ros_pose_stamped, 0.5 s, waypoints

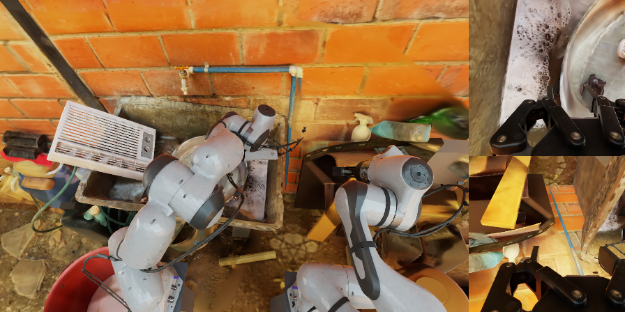R 349 -363 406, 48 0 -87, 1 100 1, 89. L 535 -21 146, -1 13 -99, -20 97 13, 50. Camera -109 21 1187, 53 2 -85, 7 -100 2
right_pose: {position: {x: 0.3485, y: -0.3629, z: 0.4064}, orientation: {x: 0.004, y: 0.968, z: 0.002, w: 0.250}}
right_gripper: {position: 0.0888}
left_pose: {position: {x: 0.5346, y: -0.0211, z: 0.1460}, orientation: {x: -0.103, y: 0.993, z: 0.066, w: 0.002}}
left_gripper: {position: 0.0502}

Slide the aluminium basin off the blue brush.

left_pose: {position: {x: 0.5359, y: -0.0101, z: 0.0894}, orientation: {x: -0.104, y: 0.992, z: 0.070, w: 0.003}}
left_gripper: {position: 0.0503}
